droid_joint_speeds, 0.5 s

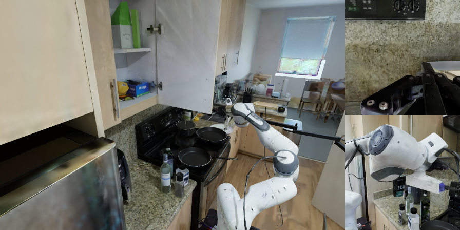R joints 32 -65 -70 -108 0 135 -61, 359 -523 515, 96 9 -25, -9 100 3, 0. Camera -90 722 1021, 46 -80 -37, -87 -50 0

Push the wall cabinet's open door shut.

[0.71, -0.04, 0.05, 0.79, 0.14, -0.76, -0.03, 1.00]
